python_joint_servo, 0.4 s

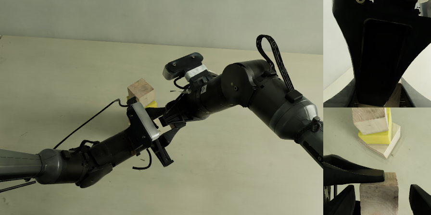R joints 35 90 -73 16 52 -13, 299 -51 223, 27 42 -87, 65 -74 -16, 62. L joints -52 99 -35 -1 -53 20, 291 -41 206, 66 -74 -11, -73 -60 -34, 39. Camera -11 -45 702, 55 6 -83, 11 -99 0
right.servo_j([0.609, 1.568, -1.281, 0.276, 0.909, -0.231])
right.gripper.move(0.062)
left.servo_j([-0.913, 1.730, -0.616, -0.019, -0.926, 0.347])
left.gripper.move(0.039)

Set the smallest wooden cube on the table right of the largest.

right.servo_j([0.616, 1.572, -1.261, 0.274, 0.882, -0.229])
right.gripper.move(0.022)
left.gripper.move(0.000)
